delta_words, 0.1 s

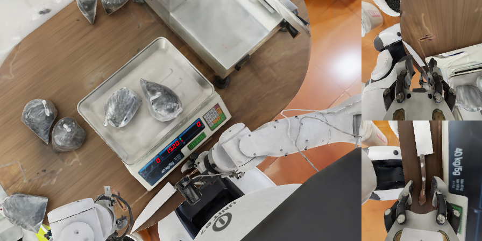R 34 861 -10, -47 83 -29, -61 -7 79, 46. L -174 743 -103, 0 100 0, -34 0 94, 38. Camera 875, 0 98 18, 100 0 0

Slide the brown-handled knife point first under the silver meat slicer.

R right 0 close 5 L right 0 tipaway 0 open 1
